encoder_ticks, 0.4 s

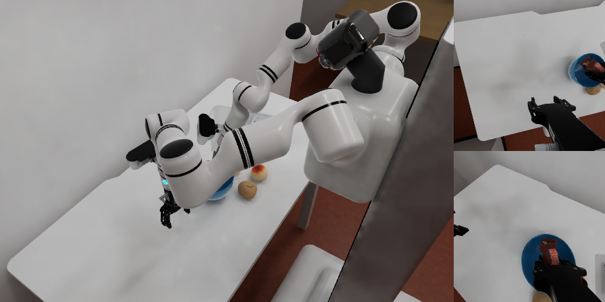R joints 85 114 16 51 73 -45 -137, 371 69 87, 25 19 -95, 60 -80 -1, 35. L joints -44 -68 -44 -83 -80 71 153, 322 300 153, -1 0 -100, -16 -99 0, 62. Camera -136 744 1006, 40 -60 -70, -83 -56 0
3016,3350,2236,2631,2881,1541,494,35,1548,1273,1553,1098,1137,2855,3786,62

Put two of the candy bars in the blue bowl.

2976,3448,2223,2484,2886,1589,440,0,1548,1273,1553,1098,1137,2855,3786,62
